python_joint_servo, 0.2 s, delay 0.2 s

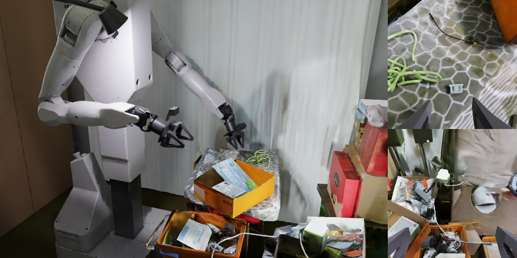R joints 32 -3 -3 126 -3 -25 0, 441 -253 358, 93 -2 -36, -2 -100 2, 89. L joints 6 53 -41 -77 36 12 19, 508 369 100, 51 -39 -77, -61 -79 0, 43. Torso joints -237. Base. Camera 914 -1439 875, -33 88 -34, 94 35 0
right.servo_j([0.554, -0.058, -0.054, 2.198, -0.058, -0.443, -0.006])
right.gripper.move(0.089)
left.servo_j([0.098, 0.925, -0.719, -1.338, 0.624, 0.208, 0.332])
left.gripper.move(0.043)
torso.move(-0.237)
base.move(0.000, 0.000, 0.000)

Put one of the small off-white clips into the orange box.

left.servo_j([0.160, 0.840, -0.763, -1.214, 0.574, 0.221, 0.352])
left.gripper.move(0.044)
